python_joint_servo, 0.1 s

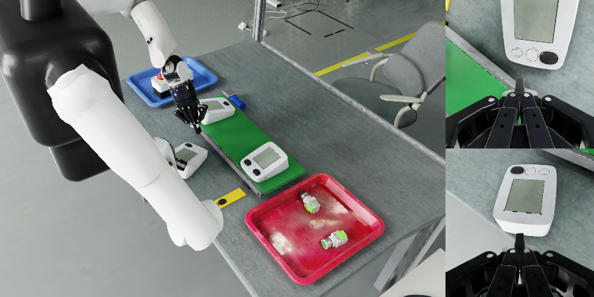R joints -23 -28 88 -123 51 53 46, 201 -33 71, 34 42 -84, 59 -79 -16, 0. L joints -75 21 -118 -94 -85 -25 -14, 343 59 74, 11 -41 -90, -51 76 -41, 0. Camera -60 -775 870, 37 62 -69, 86 -52 0
right.servo_j([-0.402, -0.481, 1.532, -2.155, 0.896, 0.928, 0.802])
right.gripper.move(0.000)
left.servo_j([-1.313, 0.360, -2.064, -1.644, -1.478, -0.431, -0.240])
left.gripper.move(0.000)

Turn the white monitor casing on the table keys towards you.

right.servo_j([-0.336, -0.457, 1.464, -2.160, 0.936, 0.925, 0.841])
left.servo_j([-1.324, 0.333, -2.097, -1.607, -1.517, -0.419, -0.196])
